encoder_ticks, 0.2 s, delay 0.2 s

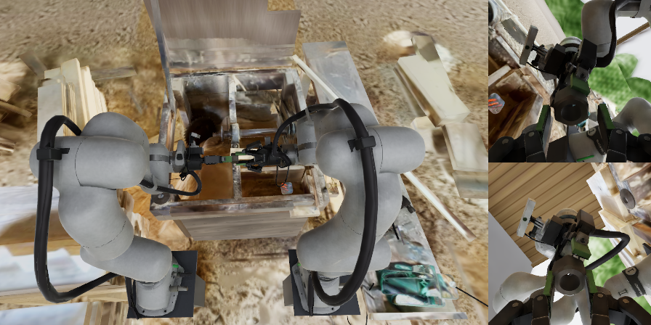R joints 0 12 5 -146 91 92 -36, 384 -9 328, -5 100 0, -50 -3 -87, 38. L joints -15 9 12 -151 -96 91 102, 380 25 330, 5 -100 -1, -50 -3 86, 57. Camera -158 -31 1224, 50 0 -86, -1 -100 -1
2043,2189,2103,390,3080,3091,1635,38,1874,2148,2188,326,956,3081,3206,57

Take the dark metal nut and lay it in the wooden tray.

2032,2156,2075,391,2973,3164,1641,0,1911,2049,2231,271,1055,3202,3124,90
